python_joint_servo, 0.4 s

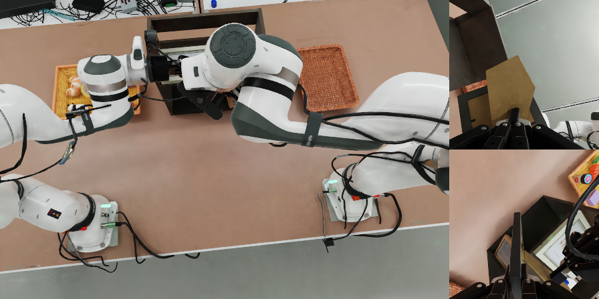R joints 23 -14 42 -108 -9 110 -69, 257 -29 453, 37 7 -93, 62 72 31, 14. L joints -30 -13 -15 -137 -115 131 57, 349 0 425, 6 -99 -14, -29 -15 94, 0. Camera -145 -13 1113, 30 -2 -95, -11 -99 -1
right.servo_j([0.407, -0.253, 0.727, -1.879, -0.155, 1.926, -1.210])
right.gripper.move(0.014)
left.servo_j([-0.522, -0.226, -0.268, -2.389, -2.014, 2.289, 0.986])
left.gripper.move(0.000)

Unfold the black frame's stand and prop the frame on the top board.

right.servo_j([0.410, -0.263, 0.720, -1.886, -0.147, 1.928, -1.220])
right.gripper.move(0.000)
left.servo_j([-0.521, -0.212, -0.271, -2.378, -2.006, 2.291, 0.978])
